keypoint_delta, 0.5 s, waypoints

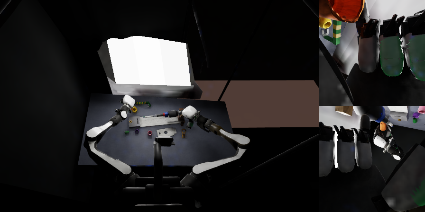R 195 1174 630, -56 82 -11, 47 21 -86, 91, tips 25 133 70, 28 15 79, 19 75 5, 35 73 -7, 50 72 -24. L -258 1207 767, 11 97 20, 25 -22 94, 44, tips 38 -113 67, 38 -44 70, 19 -76 8, 34 -74 -5, 46 -74 -24. Camera 1294, 1 84 54, 100 -1 0

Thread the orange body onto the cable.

R500500500498499504502501496t500500500i500501500r500500500 L471501437565482467592467550l500500500
